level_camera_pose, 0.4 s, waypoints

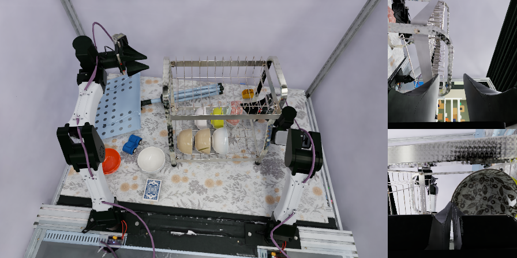R 233 781 603, -79 -10 60, -12 99 0, 3. L -159 542 601, 98 -3 20, -4 -100 6, 37. Camera 954, 2 85 52, 100 -2 0
R558695401421490560488599500003 L460636400598497520496400506037

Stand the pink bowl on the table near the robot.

R559687399419485557494598517000 L463634398599497516497400500038
